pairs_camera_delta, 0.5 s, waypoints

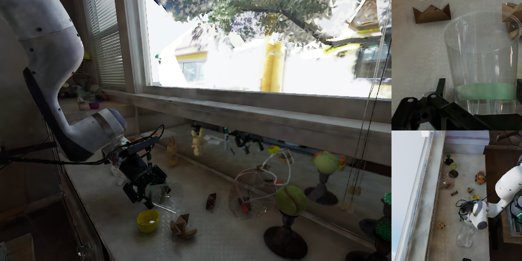R -109 219 603, 68 72 -14, -46 26 -85, 85. Camera 396, -2 -96 -28

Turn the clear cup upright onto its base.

position x=-9 y=-17 z=+0 rotation rx=+3.0 ry=-1.7 rz=+5.7 grip=-1
